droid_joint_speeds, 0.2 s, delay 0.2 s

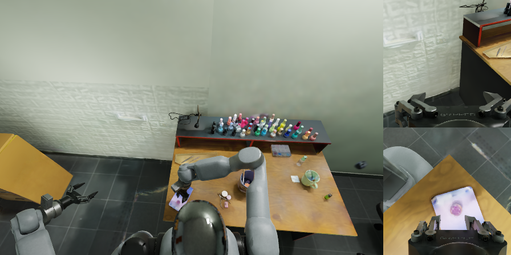R joints 26 84 -86 97 38 -32 -47, 300 112 64, -18 20 -96, 75 66 0, 43. L joints 135 -39 -113 -91 -41 24 75, 307 589 284, 73 -39 -57, -47 -88 0, 102. Camera -69 2 1272, 62 2 -78, 0 -100 -3

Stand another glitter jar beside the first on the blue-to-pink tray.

[0.00, -0.45, -0.03, 0.31, 0.10, -0.24, 0.20, 0.57, 0.00, 0.00, 0.00, 0.00, 0.00, 0.00, 0.00, 0.00]
